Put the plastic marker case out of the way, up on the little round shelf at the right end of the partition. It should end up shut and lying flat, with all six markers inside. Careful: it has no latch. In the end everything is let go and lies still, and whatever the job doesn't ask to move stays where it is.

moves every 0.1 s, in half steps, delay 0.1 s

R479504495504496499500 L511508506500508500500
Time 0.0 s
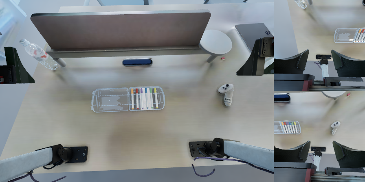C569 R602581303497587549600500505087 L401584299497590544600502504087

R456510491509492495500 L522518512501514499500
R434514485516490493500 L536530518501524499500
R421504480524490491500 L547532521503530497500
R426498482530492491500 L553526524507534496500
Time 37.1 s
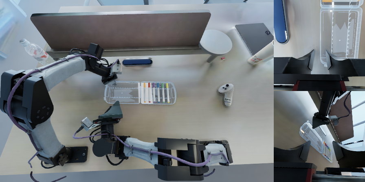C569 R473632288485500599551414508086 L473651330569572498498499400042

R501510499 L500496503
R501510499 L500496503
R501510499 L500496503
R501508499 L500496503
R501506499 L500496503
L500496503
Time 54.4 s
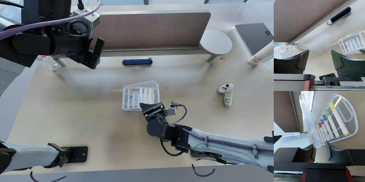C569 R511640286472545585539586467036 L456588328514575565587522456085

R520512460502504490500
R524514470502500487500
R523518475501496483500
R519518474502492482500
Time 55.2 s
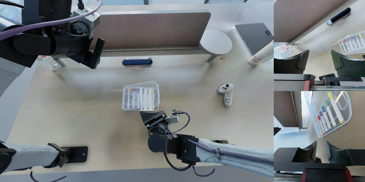C569 R511637276468546583542585469036 L456588329514574565587522456085

R505534490501494483500
R504536493500496486500
R504536493500496486500
R504536493500496486500
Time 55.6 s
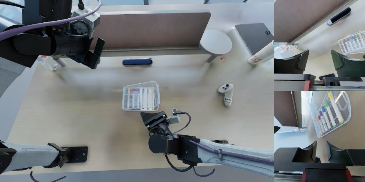C569 R512637276468546582543585469036 L456588329514575565587522456085

R504536493500496486500
R504536493500496486500
R504534493500496486500
R502530493500496489500
R500516494500498494500
R497510494
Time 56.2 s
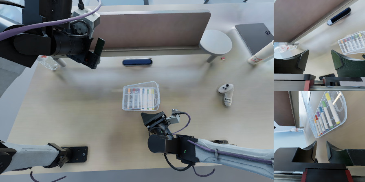C569 R513640276469548582548583470036 L456588329514575565587522456085

R496510496
R497510497
R497510497
R497508497
R497508497
R497508497
R497508497
R497508497
R497506497
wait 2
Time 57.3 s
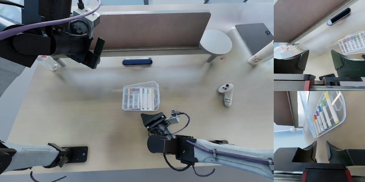C569 R513642275469549582549582470036 L456588329514574565587522456085

hold
hold
R497496494504496496500 L519510496499496499500
R496494487507490490500 L538518491497492497500
R498492480512484483500 L560532485495486494500
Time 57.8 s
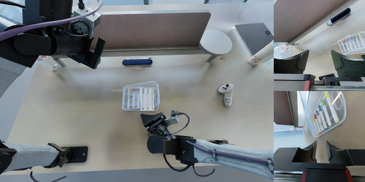C569 R512642274468549582550581471036 L458588328514574565588522457085

R499490479515482481500 L570540481493480493500
R501486480518482478500 L566542482493476493500
R502482482521482478500 L560546482492474491500
R503478483521482478500 L557548482493472490500
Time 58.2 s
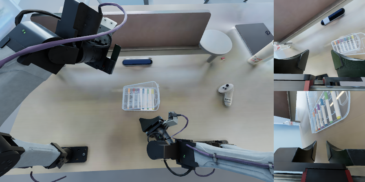C569 R511642270465548580561577481036 L470594325513577563590518460085

R505474482522482479500 L557548479493470490500
R505474490517488486500 L537534487496476493500
R506474492519488485500 L534542484495474494500
R507476490520486484500 L534548484493472493500
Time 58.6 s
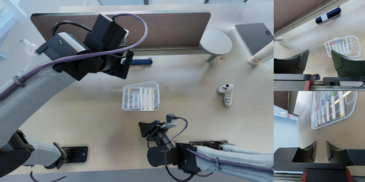C569 R510642266461546580569572492036 L480600322510578562594513468085

R505474485522484482500 L547558478492472491500
R505474490517488486500 L535550481493478496500
R505474490519488488500 L532556481492476497500
R505472490520488487500 L529560481490472495500
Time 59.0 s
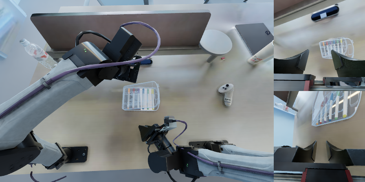C569 R510641263458544579576564505036 L488607319507580560597507478085

R503470483523484484500 L537572479489470494500
R503470480526482481500 L542580474489472494500
R502468479529480478500 L540582476492472494500
R503468486525484482500 L523566481493478496500
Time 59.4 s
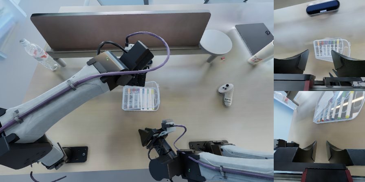C569 R510640258454541579581555519036 L496617316504582557599502489085

R502466484529482481500 L513568485494484500500
R502464482532480478500 L509572486496488504500
R499462473536476477500 L510574488496492507500
R501460472538476476500 L512576489495496510500
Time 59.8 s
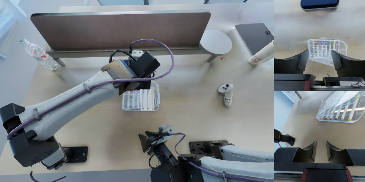C569 R510639254448537577584541536036 L502624314504583556600498496085

R501458475540476476500 L509572492497496508500
R501458475542478474500 L504570493497496508500
R501458475542478474500 L500570492497496508500
R501458475543480476500 L499572493495496510500
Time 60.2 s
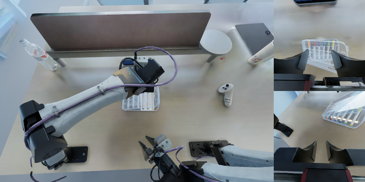C569 R509636247441531575581520555036 L507632314504583556600497496085

R498458474543480476500 L495576491495498510500
R497458473543482476500 L492578491495498510500
R495460472545482475500 L488578490497498511500
R494462470546482476500 L489576491497498511500
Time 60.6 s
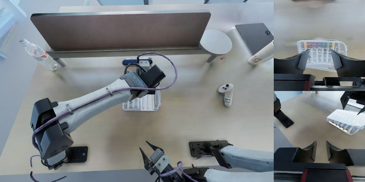C569 R509633241435525571573497568036 L509639314504583556600497497085

R488460467546484476500 L483574491497498511500
R488458464546484476500 L480570491495498510500
R487458463547486478507 L478556491495498510500
R486458461546488479507 L478542491497498508500
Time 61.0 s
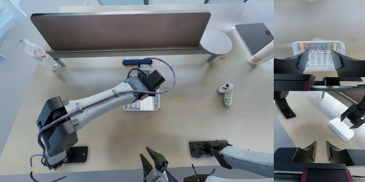C569 R509631235429520568562471573037 L510646314504582556600497497085

R487460460547488478508 L475518494494498511500
R486458458546490479500 L475494496493498512500
R486460456546490479508 L478476518488500514500
R485464454546492479505 L482460539485500516500
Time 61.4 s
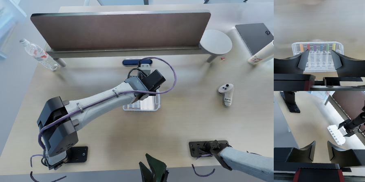C569 R508628228425514564549446569046 L512644315505581558600497497085

R486470453546494479508 L484474553482502519500
R486472453546496479505 L473500559478502523500
R490474469534498487500 L458528528475504526500
R488478467533500486506 L456528497478504523500
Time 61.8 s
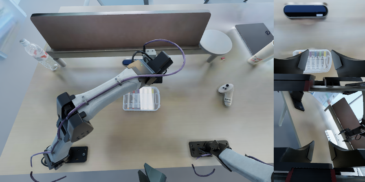C569 R506627220422509561536425556055 L518634329506579561600493499085

R487482460537500484506 L458512476485504519500
R481494447542500480508 L468502478488504514500
R481504444545498477505 L475502482491504511500
R479514448543502476507 L475502482491504511500
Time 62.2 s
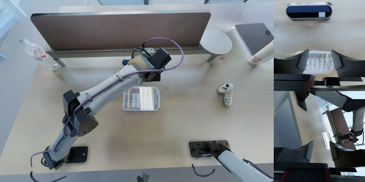C569 R505627214421505561527414543062 L516636330503581558600497500085

R476522451543504476500 L475500482491504511500
R476540460539508477500 L475500482491504511500
R478554468536510477500 L475500482491504511500
R484548480529510481500 L475500482491504511500
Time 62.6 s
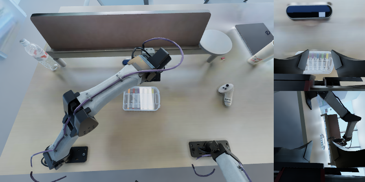C569 R501636205421502561512402518068 L515636330502582558600497500085

R486544491523510487500 L476500484491504511500
R489540500516508491500 L479500487493504510500
R489540505513508493500 L485498490494504505500
R488534508510508493500 L488500493496502504500
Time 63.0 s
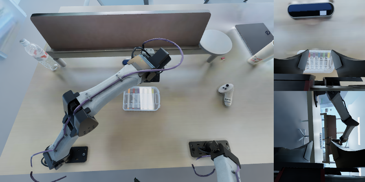C569 R499646203423500564503400504068 L514636329501583556600500499085

R487524507507508496500 L488500493496502504500
R487518507504506499500 L488500493
R487516507504506499500 L488500493
R488516511503506497500 L488500493
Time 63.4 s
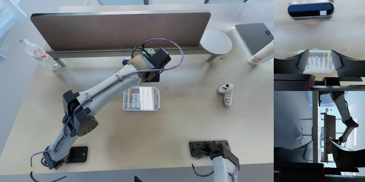C569 R499650203424500565500400500068 L514636329501583556600500499085

R490510510501506499500 L488500493
R489500505500502500500 L488500493
R486494500 L488500493
R483490497501498499500 L488500493
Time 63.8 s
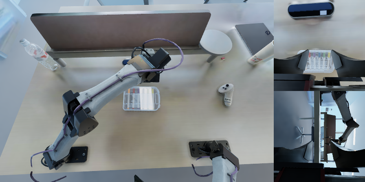C569 R499652203425500566499400498068 L514636329500583556600501498085

R483490497 L492500494
R483492497 L492500494
R483492497 L492500494
R483492497 L493498496
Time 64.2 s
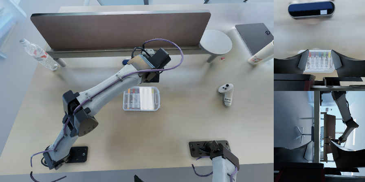C569 R499652203425500566499400498068 L513636328500583556600501498085

R483492497 L493500496
R484492498 L493500496
R487494498 L493498496
R490496501 L493498496
R492496500 L493498496
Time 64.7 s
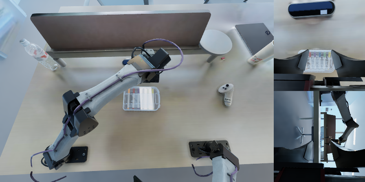C569 R498651203425500566500400499068 L513636328500583556600501498085

R492496500 L493500496
R492496500 L493500496
R492496500 L493498496
R492496500 L493498496
R493496498 L493500496
R494496497 L493498496
R496496496 L493498496
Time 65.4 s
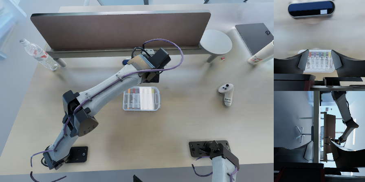C569 R497651203425500567499400498068 L513636328500583556600501498085

R496496496 L493498496
R497496497 L495498494
R497496497 L495498494
R499496499 L496496496
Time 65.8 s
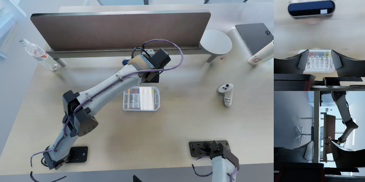C569 R497651203425500566498400497068 L513636328500583555600502498085

R499496499 L494496497
R499496499 L496496498
R499496499 L496496498
R499496499 L497494497
R499494499 L497494497
R500496500 L495504518
R500496500 L492514541
R500496500 L495532538
R500496500 L493560534
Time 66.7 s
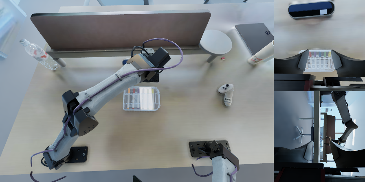C569 R497651203425500566498400497068 L513635330501583556600501497085

R500496500 L497578508
R500496500 L506576495
R500496500 L512552489
R500496500 L517526489506502492500
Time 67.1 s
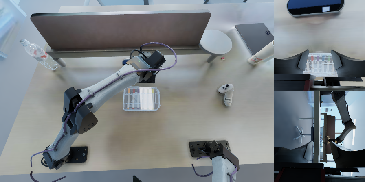C569 R497651203425500566498400497068 L509645330496585552600506498085

R500496500 L523504484509502489500
R500496500 L529484478510502485500
L535468476512504483500
L534470469510506485500
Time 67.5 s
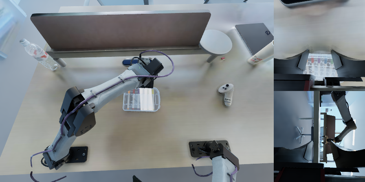C569 R497651203425500566498400498068 L508651326496586551600507496085

L531478457507508488500
L530484447503510489500
L529488432499514490500
L527490420496516490500
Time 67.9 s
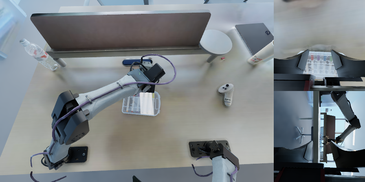C569 R497651203425500566499400498068 L509649318500585552599506491085

L523490437497512491500
L522492433495514491500
L519494427492516491500
L512496425490516493500
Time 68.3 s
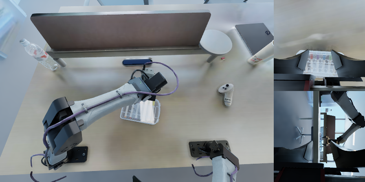C569 R497651203425500566499400498068 L510649308503587549599505484085

L514496416487518495500
L513498411486518494500
L507498417486518497500
L500500412484518498500
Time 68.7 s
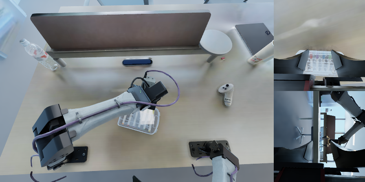C569 R497651203425500566499400498068 L510649295507590543597504475085

L497500409483520499500
L493502413484518501500
L492500409484520501500
L486500406486520502500
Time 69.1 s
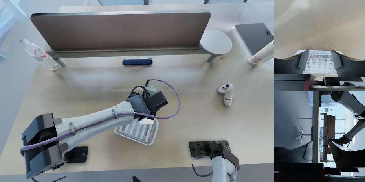C569 R497651203425500566499400498068 L510650283511593536594503466085

L483500412486518502500
L479498410489518502500
L475498409490518501500
L473498416491518503500
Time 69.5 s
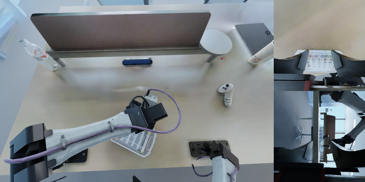C569 R497651203425500566499400498068 L508650271512594531591502458085

L473500413494518500500
L473500413494518500500
L473500421496516498500
L476498421497516497500
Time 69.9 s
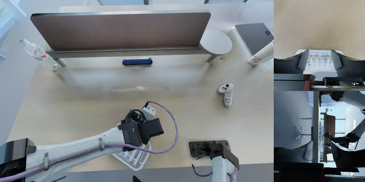C569 R497651203425500566498400498068 L502650257513595527585503448085

L471498423499514496500
L474500431499512496500
L478500441497508494500
L485500451497506494500
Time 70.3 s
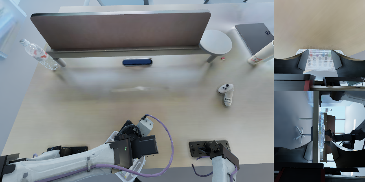C569 R497651203425500566498400498068 L496649246515596525579504439085

L483500453497504494500
L482500451499506496500
L488500464
L496502481
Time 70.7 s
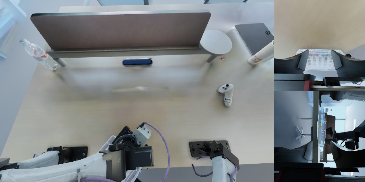C569 R497651203425500566498400498068 L493649239517596524576503435085

L510482505499496496500
L519464520497494497500
L519420523490496504500
L513384520484496512500
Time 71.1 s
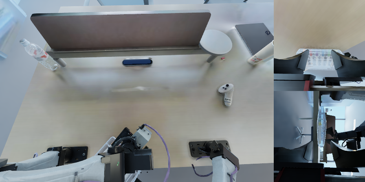C569 R497651203425500566498400498068 L494646239518596523576502435085

L489370505479500522500
L459378489476502533500
L451428486485502531500
L459468492494502520500
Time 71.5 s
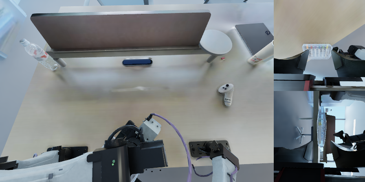C569 R497651203425500566498400498068 L500622242520596518577496436085

L465502495497500517500
L477506496497500511500
L486504497498500507500
L489504497498500507500
